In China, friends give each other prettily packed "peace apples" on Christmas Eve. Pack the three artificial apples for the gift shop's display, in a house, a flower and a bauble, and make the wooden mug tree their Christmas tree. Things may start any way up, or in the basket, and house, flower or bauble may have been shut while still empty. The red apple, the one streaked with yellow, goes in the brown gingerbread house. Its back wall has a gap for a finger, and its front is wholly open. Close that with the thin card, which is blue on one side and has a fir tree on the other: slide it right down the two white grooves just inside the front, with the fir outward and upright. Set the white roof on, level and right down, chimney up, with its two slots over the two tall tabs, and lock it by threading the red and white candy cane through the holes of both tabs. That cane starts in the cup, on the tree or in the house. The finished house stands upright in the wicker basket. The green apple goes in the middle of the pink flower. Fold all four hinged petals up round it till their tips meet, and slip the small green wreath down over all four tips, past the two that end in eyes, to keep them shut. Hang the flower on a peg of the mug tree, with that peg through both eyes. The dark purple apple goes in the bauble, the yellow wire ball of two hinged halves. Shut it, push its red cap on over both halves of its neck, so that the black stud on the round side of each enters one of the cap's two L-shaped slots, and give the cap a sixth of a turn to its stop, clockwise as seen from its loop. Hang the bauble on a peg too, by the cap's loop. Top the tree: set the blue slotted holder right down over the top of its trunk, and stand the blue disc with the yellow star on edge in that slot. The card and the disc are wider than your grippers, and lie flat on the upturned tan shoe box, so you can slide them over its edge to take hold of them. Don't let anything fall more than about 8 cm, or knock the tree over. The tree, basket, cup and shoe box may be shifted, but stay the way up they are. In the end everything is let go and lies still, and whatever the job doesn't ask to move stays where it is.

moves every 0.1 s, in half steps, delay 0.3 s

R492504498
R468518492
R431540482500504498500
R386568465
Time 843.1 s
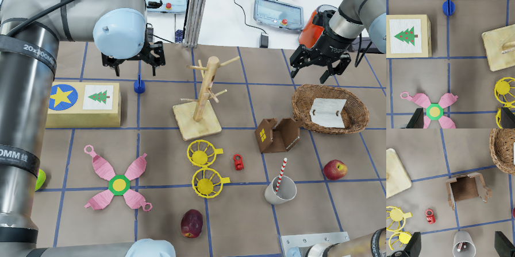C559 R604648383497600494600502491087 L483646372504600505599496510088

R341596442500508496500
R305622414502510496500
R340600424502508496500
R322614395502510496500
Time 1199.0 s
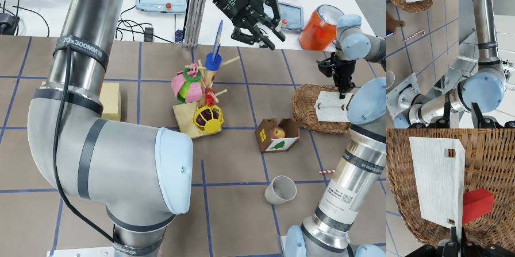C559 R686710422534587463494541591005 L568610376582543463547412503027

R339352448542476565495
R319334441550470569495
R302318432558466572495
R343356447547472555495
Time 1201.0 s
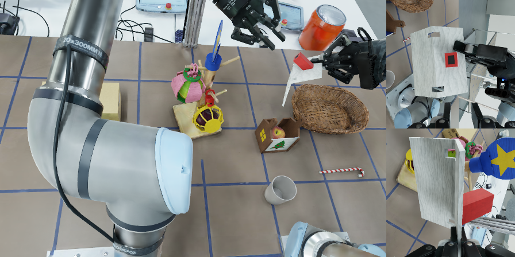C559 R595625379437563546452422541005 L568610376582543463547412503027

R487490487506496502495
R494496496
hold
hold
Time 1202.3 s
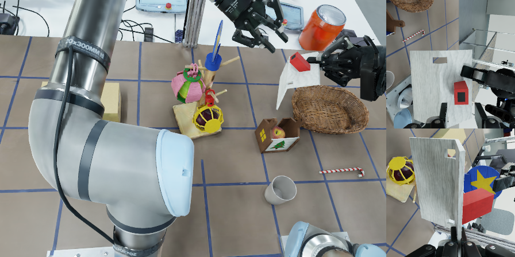C559 R591621375433557547453418533005 L570611375582543463547412503040

L529510488
L527510488
L525508489
L521508489
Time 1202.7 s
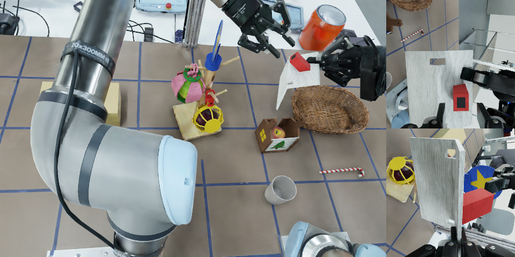C559 R591621375433557547453418533005 L574613374582543463547412503040

L519506489
L517506491
L517506491
L515504491
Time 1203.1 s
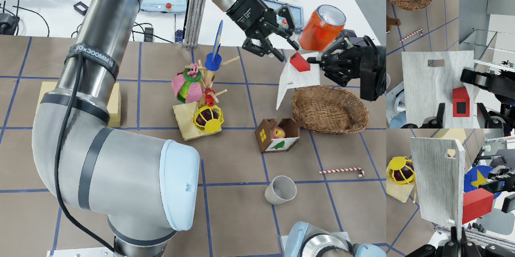C559 R591621375433557547453418533005 L577614373582543463547412503040

L512504493
L510502493
L510502495
L510502495
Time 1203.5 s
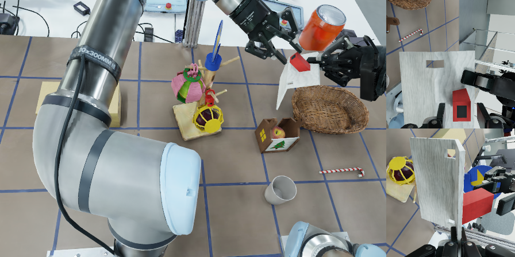C559 R591621375433557547453418533005 L579616372582543463547412503040

L508502494
L508502494
L506500494
L506500494
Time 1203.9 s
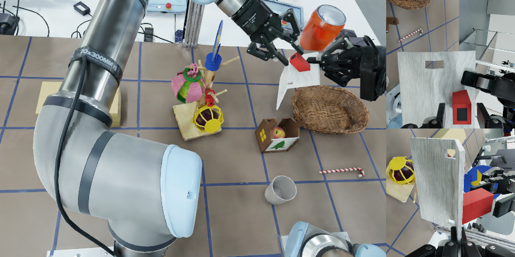C559 R591621375433557547453418533005 L580616371582543463547412503040

L506500494
L506500494
L508500494
L508502494
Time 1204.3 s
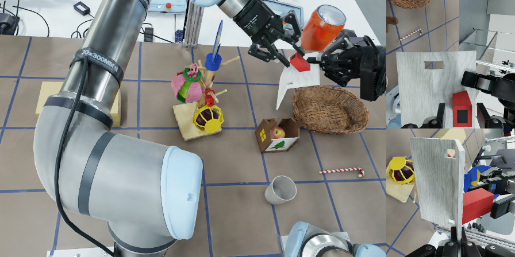C559 R591621375433557547453418533005 L581617371582543463547412503040

L508502494
L506500496
L504500496
L502498496
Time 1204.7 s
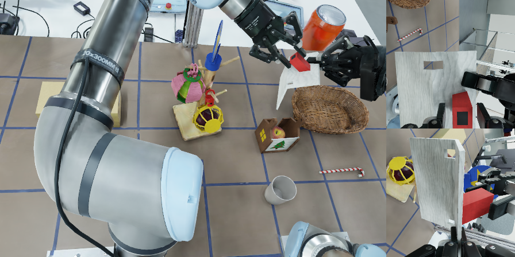C559 R591621375433557547453418533005 L582617370582543463547412503040

L502498498502500500461
L500498498502500500461
L500498498502500500461
hold
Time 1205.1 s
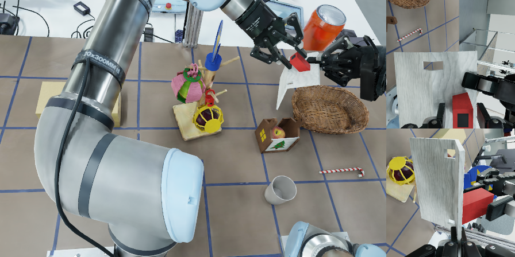C559 R591621375433557547453418533005 L582617370582543463547412503040

L500500498500500500471
L500500500500500500478
L500500500500500500478
L500500500500500500478
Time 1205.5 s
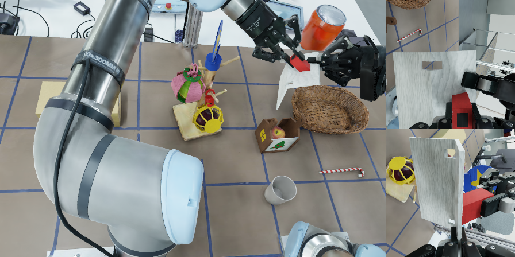C559 R591621375433557547453418533005 L582617370582543463547412503023

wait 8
R500502500500500500516
R500502500500500500516
R500502500500500500516
R500502500500500500516
R500500500500500500513
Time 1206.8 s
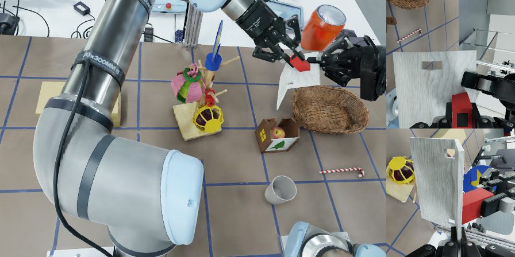C559 R591621375433557547453418533006 L582617370582543463547412503023

hold
hold
hold
hold
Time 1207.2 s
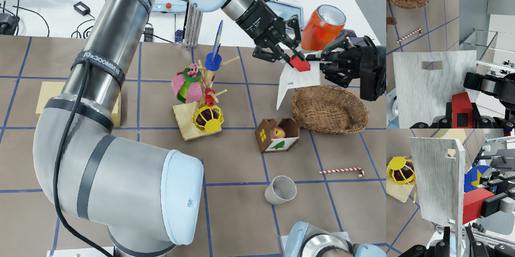C559 R591621375433557547453418533021 L582617370582543463547412503023

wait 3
R508492494
R517486489
R523480483
R527474480
R531472478
R531472476
R533472476
